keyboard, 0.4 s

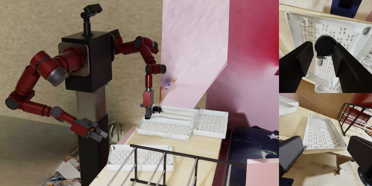R -188 747 1401, 88 36 -31, -22 -28 -93, 78. L 55 773 1732, 0 97 -26, 17 25 95, 33. Camera 851, 0 34 94, 100 0 0

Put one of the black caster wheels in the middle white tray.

L> a2 r4 s15 k2 j1 x6
